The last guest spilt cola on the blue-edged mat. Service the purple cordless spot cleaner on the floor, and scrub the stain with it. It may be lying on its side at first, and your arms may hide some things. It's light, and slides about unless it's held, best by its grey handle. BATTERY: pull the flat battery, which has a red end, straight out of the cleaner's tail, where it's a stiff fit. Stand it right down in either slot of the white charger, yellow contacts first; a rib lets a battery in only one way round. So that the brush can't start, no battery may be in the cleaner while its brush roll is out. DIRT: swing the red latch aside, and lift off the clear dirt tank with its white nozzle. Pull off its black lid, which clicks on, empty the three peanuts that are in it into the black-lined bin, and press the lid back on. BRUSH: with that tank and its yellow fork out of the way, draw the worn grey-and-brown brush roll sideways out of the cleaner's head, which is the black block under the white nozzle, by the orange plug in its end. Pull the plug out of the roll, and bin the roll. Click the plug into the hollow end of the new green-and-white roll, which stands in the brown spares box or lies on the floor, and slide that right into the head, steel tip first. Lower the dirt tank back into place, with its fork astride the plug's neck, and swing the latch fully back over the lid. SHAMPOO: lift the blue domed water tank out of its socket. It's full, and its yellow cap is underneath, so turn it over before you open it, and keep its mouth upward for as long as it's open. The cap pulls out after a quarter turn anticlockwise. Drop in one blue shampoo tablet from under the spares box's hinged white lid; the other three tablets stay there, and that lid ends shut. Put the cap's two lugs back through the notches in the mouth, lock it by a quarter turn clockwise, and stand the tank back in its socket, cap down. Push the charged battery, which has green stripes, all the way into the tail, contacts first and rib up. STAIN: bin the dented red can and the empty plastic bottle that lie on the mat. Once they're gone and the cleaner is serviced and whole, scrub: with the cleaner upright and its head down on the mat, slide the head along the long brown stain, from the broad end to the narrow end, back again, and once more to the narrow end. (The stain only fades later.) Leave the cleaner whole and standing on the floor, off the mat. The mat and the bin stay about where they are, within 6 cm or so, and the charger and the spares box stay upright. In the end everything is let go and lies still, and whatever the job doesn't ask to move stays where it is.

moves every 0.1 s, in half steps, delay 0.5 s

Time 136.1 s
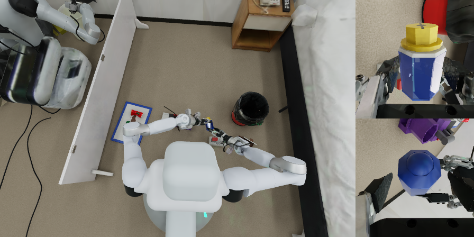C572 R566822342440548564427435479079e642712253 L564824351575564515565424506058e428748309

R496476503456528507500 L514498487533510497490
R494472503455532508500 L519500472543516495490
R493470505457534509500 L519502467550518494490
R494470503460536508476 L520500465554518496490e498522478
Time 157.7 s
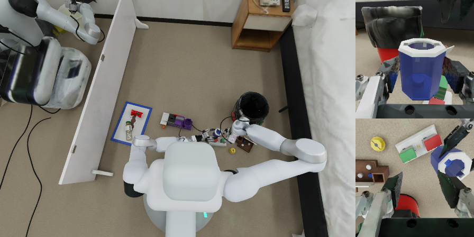C572 R595814321501600505415498553053e639678268 L581822331595506532532500405058e438765294

R560598461495504497500e489548539
R542578475495504497500e489546535
R516540495
R510514498
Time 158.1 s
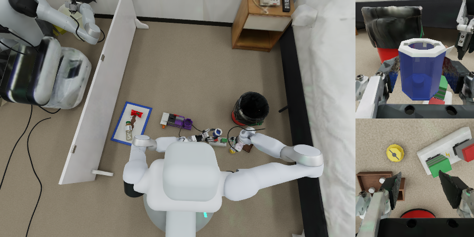C572 R610835310499600503417498556055e641686264 L581822331595506532532500405058e438765294

R505502503
R503500504
R503500504
hold
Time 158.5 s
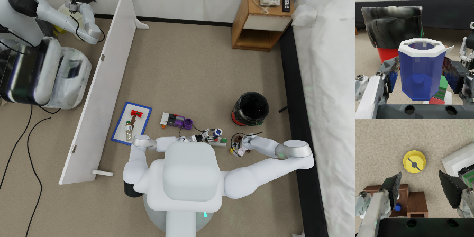C572 R620853303499600500419500558055e639694272 L581822331595506532532500405058e438765294

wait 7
R500528500
R501556498500504500500
R505556494
R508544493
R506538497
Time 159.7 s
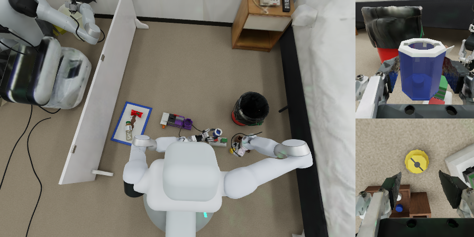C572 R621854303500600500419500558055e639696273 L581822331595506532532500405058e438765294

R502536496
R504520497501500498460
R504506497501500498460
R501500498500500500460
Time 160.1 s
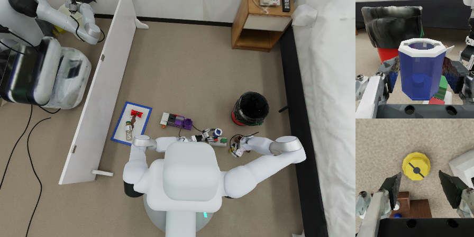C572 R620862303500600500420500560055e636701279 L581822331595506532532500405058e438765294

R499500497498500499465
R499500497498500499465
R499500497500500500465e505504491
R501484498e513490480
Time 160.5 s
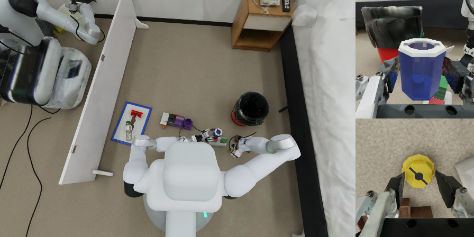C572 R621868303500600500420500560040e634705282 L581822331595506532532500405058e438765294

R500466496
R496456498
R494456499
R495474497
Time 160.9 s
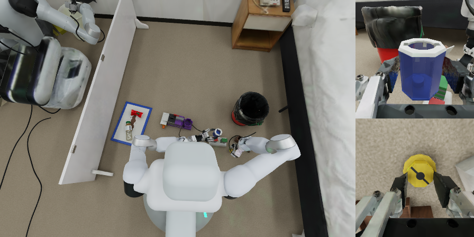C572 R621868303501600500420500560036e634705281 L581822331595506532532500405058e438765294

R495490497
R498498495
R500500496
R500500496
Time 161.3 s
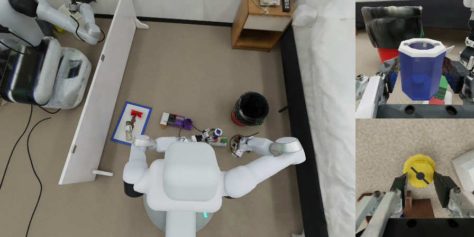C572 R621861303501600501420500560036e637701277 L581822331595506532532500405058e438765294

R500500496
R500500496
R500500496
R500500496
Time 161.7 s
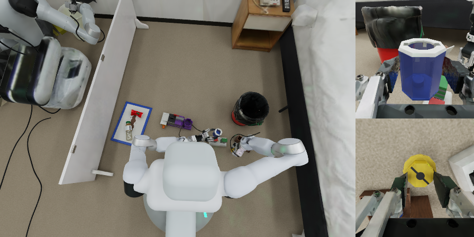C572 R621859304501600501420500560036e638699275 L581822331595506532532500405058e438765294

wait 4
R489464508500496500490
R478428516499492502490
R452400536501492503490
R438388547502492501490
R425386554503492504490e513474453
R423390557503492504490e510484463
R420392562503494504490
